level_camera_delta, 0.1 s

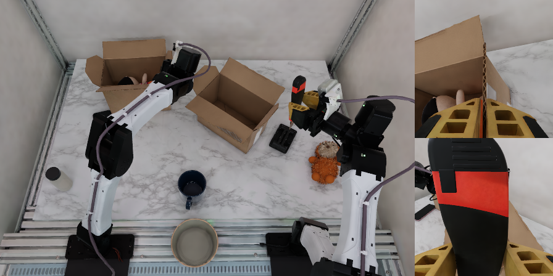R 244 603 447, -67 17 72, 73 -1 68, 35. L -105 764 713, -29 47 84, 91 39 9, 2. Camera 973, 2 87 49, 100 -3 0

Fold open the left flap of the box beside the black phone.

R498496496500499500465 L499484497497500501498
